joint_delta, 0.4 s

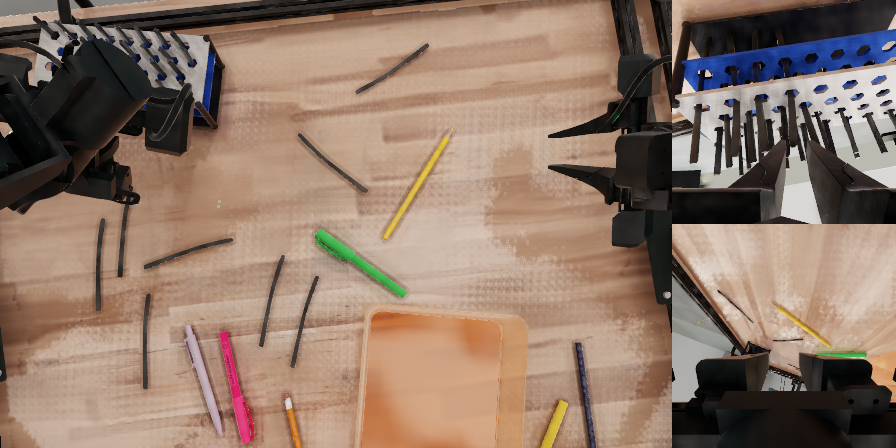R joints -52 34 17 -26 -27 -48, 124 -268 117, 24 75 -61, -94 3 -34, 30. L joints 36 88 58 -33 -31 146, 250 199 137, 64 -7 -76, 28 95 14, 12. Camera 5 -8 699, 11 -1 -99, -11 -99 0

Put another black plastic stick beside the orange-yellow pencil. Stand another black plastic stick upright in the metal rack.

L494501568470533376499
